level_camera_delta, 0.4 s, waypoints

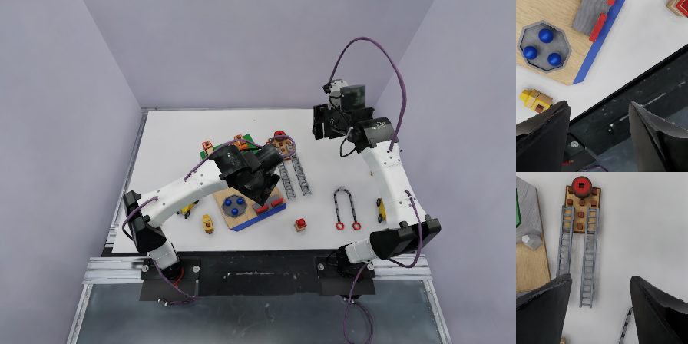R 217 628 541, -22 61 76, 96 0 27, 52. L 1 725 349, 25 92 30, 82 -4 -57, 56. Camera 950, 1 86 51, 100 -1 0

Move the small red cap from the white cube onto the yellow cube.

R503493505503502501500 L550540490501524502501
